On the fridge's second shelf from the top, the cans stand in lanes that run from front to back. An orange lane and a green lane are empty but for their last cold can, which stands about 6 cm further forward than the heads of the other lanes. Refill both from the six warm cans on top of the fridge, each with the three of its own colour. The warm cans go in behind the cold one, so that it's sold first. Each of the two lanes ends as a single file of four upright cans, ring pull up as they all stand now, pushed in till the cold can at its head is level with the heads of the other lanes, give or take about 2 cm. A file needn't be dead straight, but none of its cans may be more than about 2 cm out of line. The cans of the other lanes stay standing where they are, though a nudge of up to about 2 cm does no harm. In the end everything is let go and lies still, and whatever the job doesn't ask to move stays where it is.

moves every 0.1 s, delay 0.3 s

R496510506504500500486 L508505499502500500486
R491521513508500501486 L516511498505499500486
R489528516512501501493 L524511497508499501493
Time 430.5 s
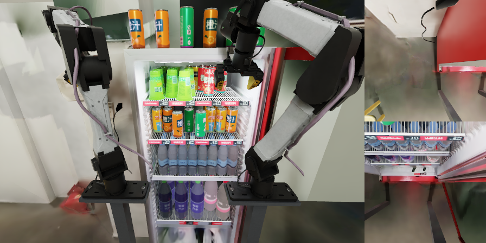C522 R547531402501589546600500498094 L406531426504589546600497497094

R491528516513502500500 L529506494510499501500
R493529516514503499500 L530506493511499501500
R493529517514503498500 L530509494510498500500
R493530517514504498500 L531511493510498499500
R494529518514504498500 L530511492510498499500
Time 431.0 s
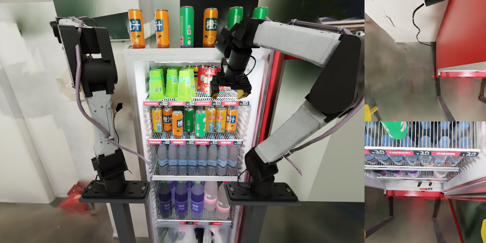C522 R541542408497583556600502501080 L413538424503586551600498498081

R494530518514504498500 L530511490510498499500
R494530517515504498500 L529511490509498499500
R494530516515504498500 L530512491508497499500
R495529516514504498500 L530513492508497500500
R494529516514504498500 L530514494507496500500
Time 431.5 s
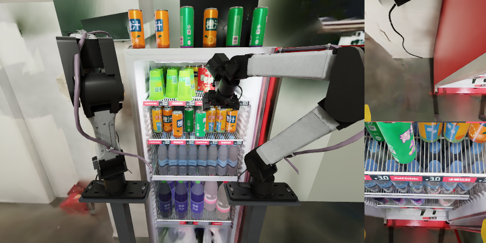C522 R535557417497570571600503501080 L425544421503579561600499498081

R493532517513503497500 L529513495507495500500
R493535515512503495500 L529513498506494500500
R493536515511503494500 L528513499505493500500
R493536514510503494500 L526514502504492500500
R493536514510503493500 L524514503504491501500
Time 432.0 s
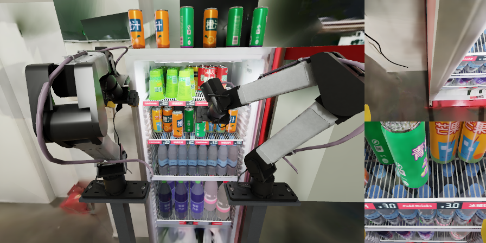C522 R529571425497553585600507500080 L441551418505572569600500494081

R494534514509503493500 L523512506505490501500
R495533514508502493500 L521511508505490501500
R499523508504502493500 L510506508504489501500
R500519508503502493500 L507506509503490501500
R499512511505502496500 L508504510504492500500
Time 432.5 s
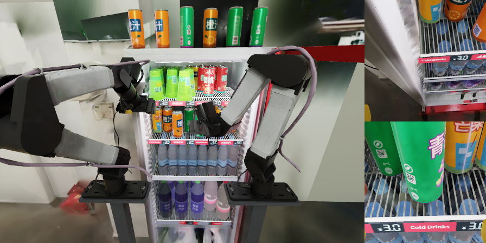C522 R523585433498537593600507499080 L457558418506569572600500491081

R498513512504501497500 L511505510504494500500
R499509510502501496500 L507504507503495501500
R499501512502501498500 L505502507503496501500
R499496515503501500500 L504500508503497500500
R498493517504501501500 L505500508503497500500
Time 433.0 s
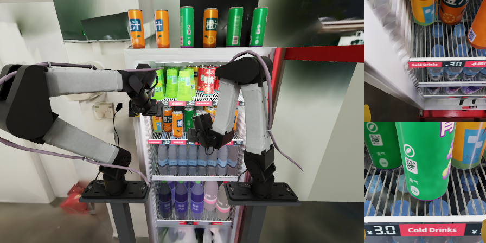C522 R522594436500533594600502499080 L463563421502569573600501497081

R496494516503500501500 L505501507502498501500
R495495516 L505501506503498501500
R495494516 L505500506503498500500
R495494516 L505500506503498500500
R495493513503500501500 L503498505503498500500
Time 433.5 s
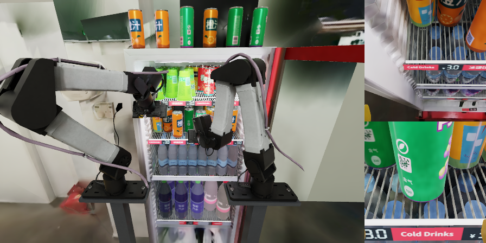C522 R523595439502533594600500498080 L466565423500569573600501499081

R495493511503500501500 L501497503
R495493509503500501500 L500496502
R496493509503500502500 L500496502
R496493509503500502500 L500496502
R497495507 L500496502
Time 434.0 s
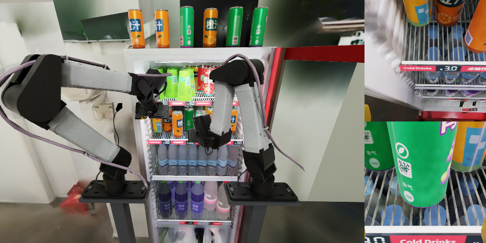C522 R523596441502533594600500498080 L468566424499569572600502499081

R498497503 L499497502
R499498502 L499498501
hold
hold
hold
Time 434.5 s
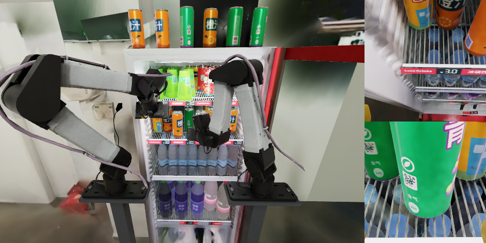C522 R521594443501531595600501498080 L468566425498568573600502500081

hold
R502501510503500500500
R503502520506500500500
R505506526507500498500
R504508526506499497500
R502509527503498496500
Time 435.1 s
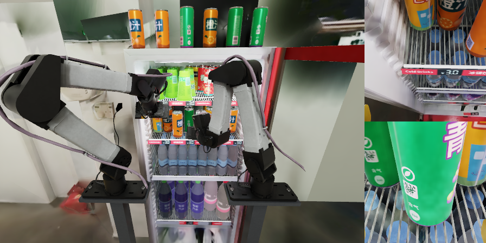C522 R522593445501527596600503498080 L467566425498567574600502501081

R500510529500498497500
R497507520500497498500
R497505509499497499500
R497506500498498498500
R498504499
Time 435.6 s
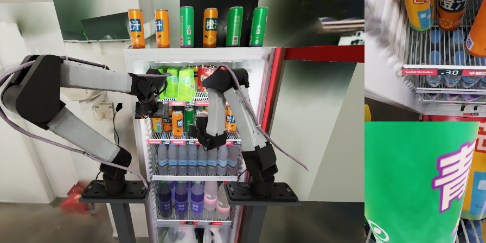C522 R524595458504519598600503496080 L467566425498567574600502501081

R499504499498499499460
R499505499498499499460
R499503500499499499460
R500503500499500499460
R500495499499500499460
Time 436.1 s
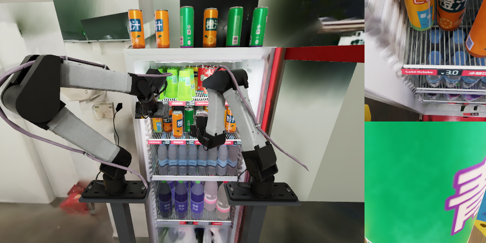C522 R523595460502519598600502498057 L467566425498567574600502501081

R500486499499500499460
R500482494 L504505501502501500500
R500477490 L507509502504501500500
R500478478503500502490 L510516503505501501500
R500477468504500503490 L510519503507500502500
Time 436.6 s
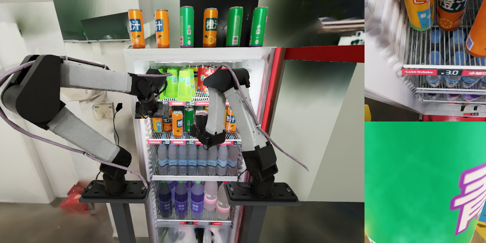C522 R523595460502522597600500498055 L468566425498567574600502500081

R498478461505501503490 L511523504507499503500
R499478459506502504490 L510527504508498504500
R502479459507504505490 L511528505508498504500
R504479459506505506490 L510529504508498504500
R513478466507508506490 L511529505508497504500
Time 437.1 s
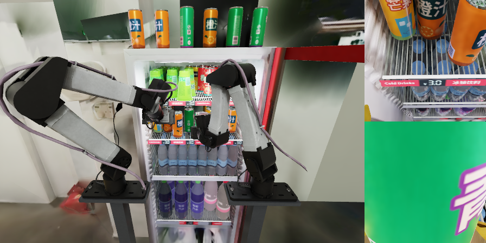C522 R522595449499527596600496502055 L475571427504557582600499496081

R521477472507511507490 L511530505507497505500
R531478480507516507490 L510531506506497506500
R536477485507518507490 L510530507506497506500
R541479489507520506490 L509529508506497506500
R543480491507521506490 L509528509505498506500
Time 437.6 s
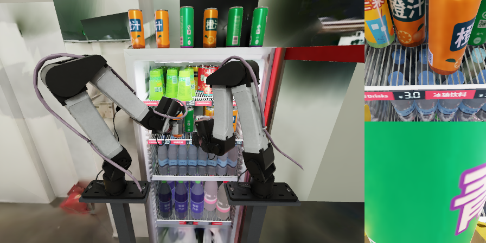C522 R523594435500527596600495502055 L483581430506546589600499494081

R533482494506517506490 L502521506502498507500
R533483496506517505490 L501517507501498507500
R531483497507517506490 L504511510503499505500
R532484497507517505490 L506511511503499504500
R527485496507514505490 L505508510501499504500
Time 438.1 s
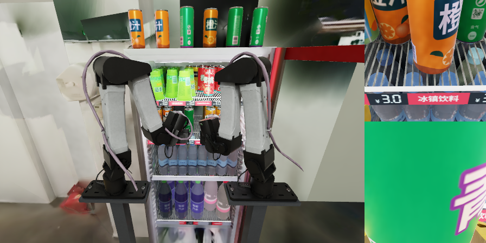C522 R535592431517525595599495484055 L489591433504537593600500496081

R524485496507513504490 L504502513501499503500
R522486496506512504490 L504499515
R521486496506512504490 L503499516
R519485497507512505490 L502500516
R519485497507511505490 L502500516
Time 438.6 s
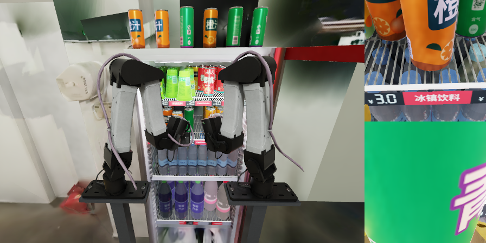C522 R542591431528524593596496472055 L490595435503535594600503496081

R519484498507511504490 L504501516
R517484498507511504490 L504501515
R513484498507509504490 L504501512
R510484499508508505490 L504500510
R508483500509507505490 L504499509
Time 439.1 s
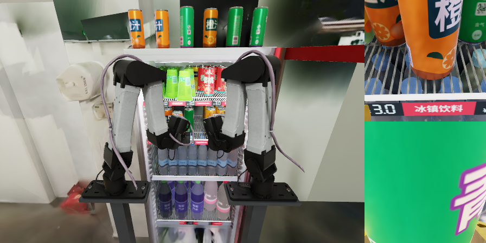C522 R547591431535525590594495465055 L490596438502535594600504497081

R508484499508507505490 L504499509
R508484499508506504490 L504499509
R507487499507505504490 L503500506
R505493499504504502490 L501501503
R503498498
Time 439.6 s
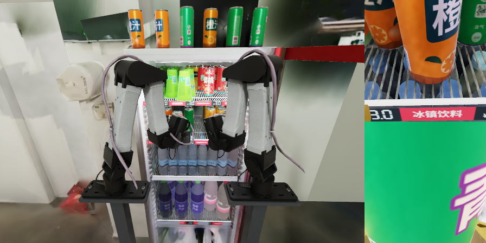C522 R548590430537525589593496463055 L491596440502534594600504497081

R501499499
hold
hold
hold
hold
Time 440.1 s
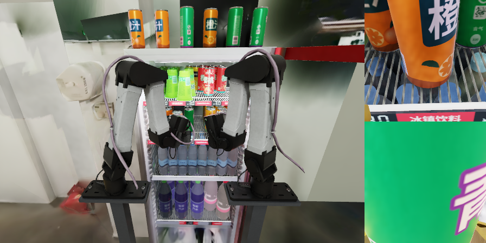C522 R550586430542520589590502457055 L491596441503535594600504496081

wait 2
R498499505498499499490 L500499513504500499500
R498497511497499498490 L499498526507500497500
R497498525 L498500534508500499500
R495499539 L499502534507501502500
R494505545 L502502532504503503500
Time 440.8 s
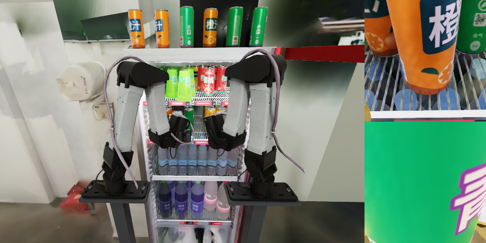C522 R551588430542522588590498457055 L491595444503531595600501497081

R494510545498496498490 L504502531501503503500
R494509545499496499490 L505500520500503502500
R493507546500496499490 L505501509500503502500
R493511543500496499490 L504504501499503502500
R494514541500496499490 L502504499498502502500
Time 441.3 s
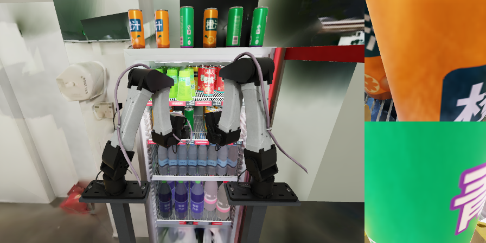C522 R552589443544522587589500455055 L490595459501522597600500499081

R494515529499496499490 L502502500499502501460
R495514519500496499490 L502501500499501500460
R494509511501497500490 L501500501500501500460
R495508508 L500500501500500500460
R496504507500498500517 L500492500500500500460
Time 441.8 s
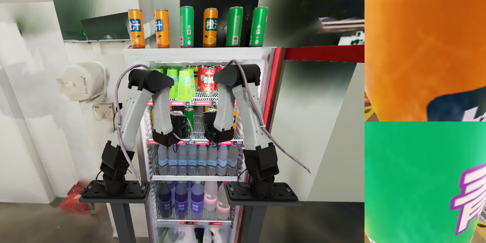C522 R551594456544522587590499455055 L491595460503523597600502497057

R496504507500498499517 L500483499500500500460
R490502494500498499515 L500479495
R486503479498498499500 L499475491
R482503467497498498500 L499475479504500497490
R481499461 L499474469505499496490
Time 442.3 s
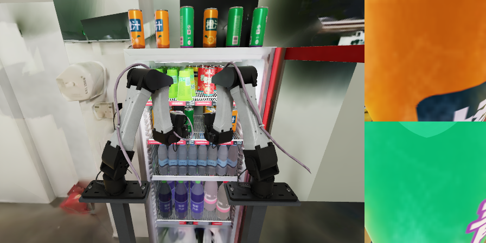C522 R551594457543521588590501456071 L491595460503526597600504496055

R490487467498498500508 L500477461505499496490
R499476473498498501508 L500477458506498495490
R504465480499497502500 L496476463506495495490
R502464483499494502500 L492476468507494495490
R501467483498492502500 L489476475507493494490
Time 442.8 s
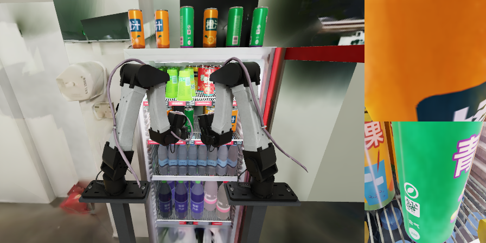C522 R545591446541522588591498458077 L491594450506529595599507492055

R498470484497489501500 L486480478506492495490
R497470485496488501500 L486482483505492495490
R497471486495487501500 L486484485505492495490
R496470489495487501500 L486486488505492495490
R495464493497487501500 L486487489505492496490
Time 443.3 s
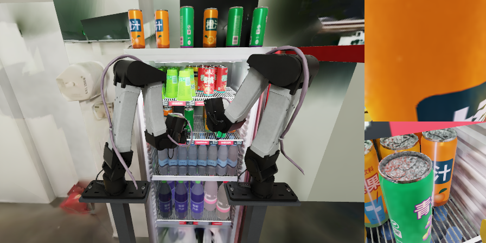C522 R548573438537523590592500462079 L490591439505527596600506493055

R493458496498487502500 L486486491505492496490
R493455496498488502500 L485485493505492496490
R493455497498489502500 L485485494504492495490
R493455498498489501500 L484487494504492496490
R494456498498489501500 L484487495504492496490
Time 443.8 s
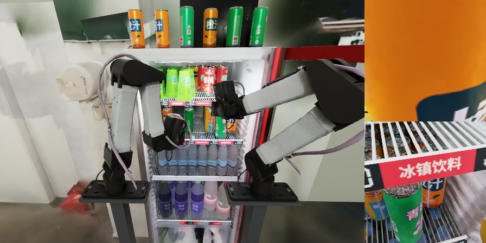C522 R551559431527529592596499472079 L487590436500526596600506499055

R495456497497489501500 L483488496504491496490
R495456496497489501500 L483487497504491496490
R494456496498489501500 L482487497505491496490
R493456496498489501500 L481487497505491496490
R494457496497489500500 L480488498505490496490
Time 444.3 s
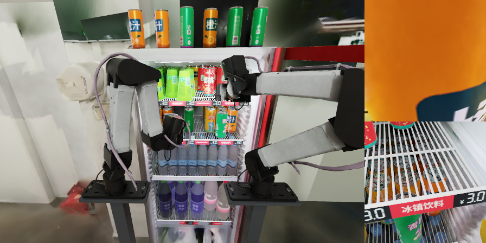C522 R552541427520532593598500479079 L484590435496527596600506503055

R494456497497489500500 L480486499505490496490
R494456497497489500500 L480486499505490496490
R493458498497490500500 L479487498505489497490
R492461500496490500500 L479488498505489497490
R493461502496492500500 L479488498504489497490
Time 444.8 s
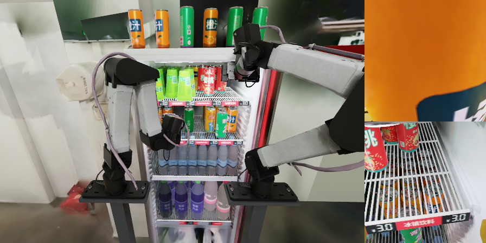C522 R555521422514533593599501485079 L481590435491527596600506507055

R494461503497493500500 L479488498504489497490
R496460506498494500500 L479486498505489496490
R498461507498494499500 L480486498506489496490
R503463511499492499500 L480486498506489497490
R507466514500490499500 L480487498506489497490
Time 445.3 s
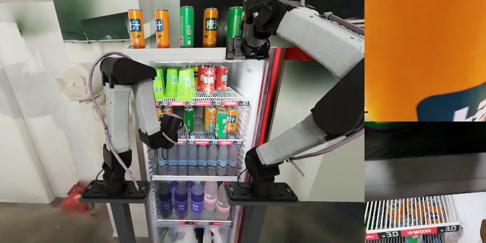C522 R556505419510535593599502489079 L477590435485527595599507513055

R512473517502485499500 L480487498505489497490
R513479519503480498500 L480487498505488497490
R514488522505474498500 L480486499506488497490
R510491524507471499500 L482484499507488496490
R498497519505472500500 L485484499507490497490
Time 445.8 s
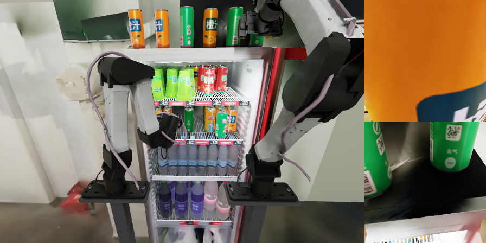C522 R567487420513532594599502486079 L473589435478527594598507521055

R494501518503473501500 L487484500507491496490
R498503518503477501500 L488483500507491496490
R504503516503481501500 L488483500507491496490
R504504514503483501500 L489483501508491496490
R500506512501486501500 L490483501508492496490
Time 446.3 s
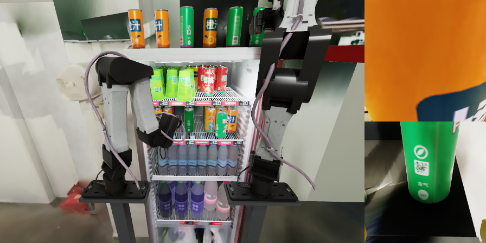C522 R577483427498525597600501502079 L469590435473528592596508526055

R496507514500488502500 L491483501508492497490
R495507515499491502500 L491483501507492497490
R497507517498493502500 L491484501507492497490
R497508518498494502500 L491484501507492497490
R497506518498495502500 L491482501508492496490
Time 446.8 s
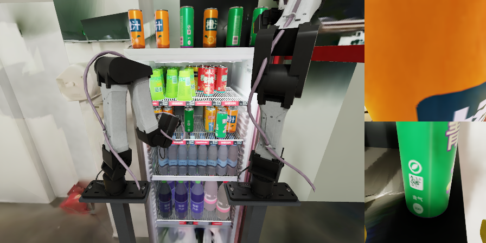C522 R580481429488520597599500513079 L467590435470528591596507529055

R497504517499496501500 L491482501508492496490
R499504514499496502500 L492483501508492497490
R500504512499497502500 L493483501508492497490
R499504510498497502500 L493483501507493497490
R499504509498497502500 L494483502507493497490
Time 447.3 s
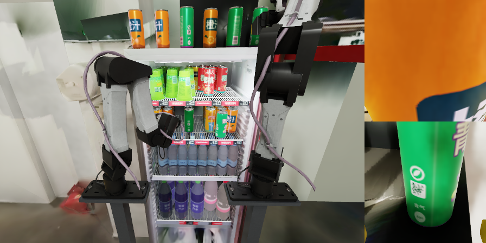C522 R579482433485521597599500515079 L466590435469528591595507531055

R499504509498497502500 L495483502507494497490
R498503508499496502500 L496484502507494497490
R498503506499497502500 L496490500505496498490
R497501503499497501500 L497494500503498499490
R496499501 L499498500
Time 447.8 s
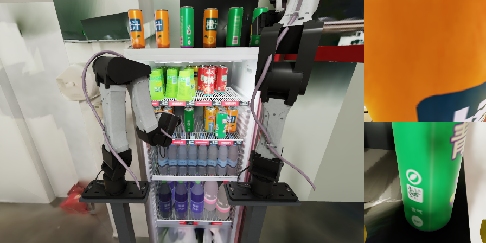C522 R579483434485521597599500515079 L465587435466525590594505534055

R497499500
R498500500
hold
hold
hold
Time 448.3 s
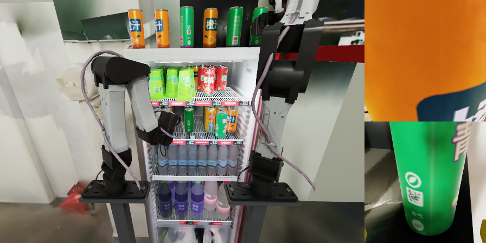C522 R579483435483522596598502518079 L465585436463522590593502537055

L500502499
L500502499
L500502499
L500502499
L500502499
L500502499
hold
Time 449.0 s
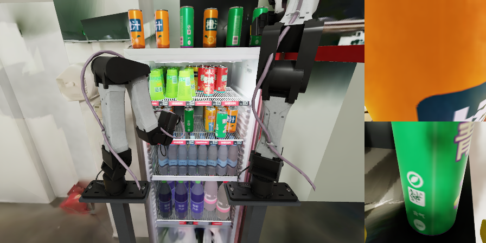C522 R579483435482522596598502518079 L465585436463522590593502537055

L500502499
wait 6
R501501514 L500503513
R502502528 L501505527
R503501536 L502508537
R503501536500503501500 L508507544
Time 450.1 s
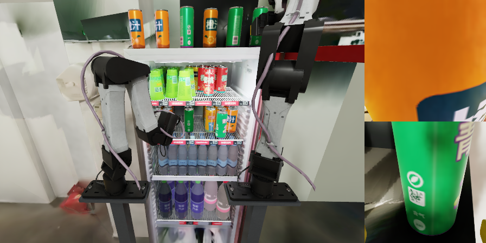C522 R578483436481522596598502519079 L464585436464522591593502537055

R503498523501504501500 L510504546
R503496510501505502500 L510505545
R505495502501504501500 L510510541
R504494501501503501500 L510513538
R504496501501503501460 L509514527
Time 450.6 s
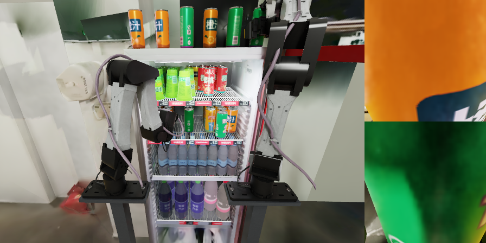C522 R577485448479523595598501521079 L463589449461523589592503539055

R504499502500503501460 L507512518
R502500502500502502460 L507507511
R501500502500501501460 L506504509
R501494501500501501460 L506501508501501498518
R501488500500500501460 L506500508501501498518
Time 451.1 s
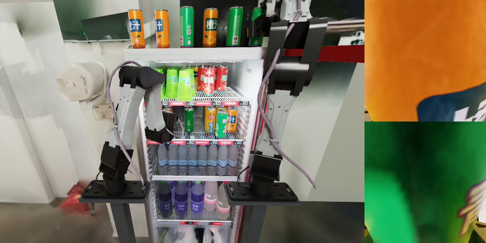C522 R578483448482522596598501519054 L464595458462524590592504538055

R502481493 L511499495501501498516
R503474484 L515501479
R498470474504500499490 L517499467
R494468467507500497490 L519497461
R486471461507499497490 L512490464500499499508
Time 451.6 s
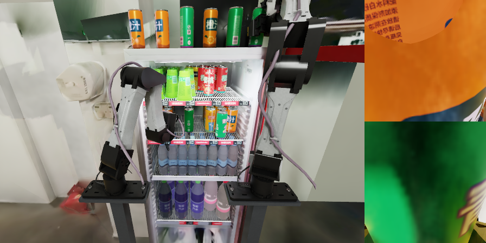C522 R578483449482526595598504518054 L465594458463523590593503538072

R482473454507499497490 L507484467501500499508
R477473449508500496490 L501477472501501498500
R474476447509500496490 L500475474501502498500
R474487450506500497490 L498472478501503498500
R477499455503500498490 L498471480500505499500
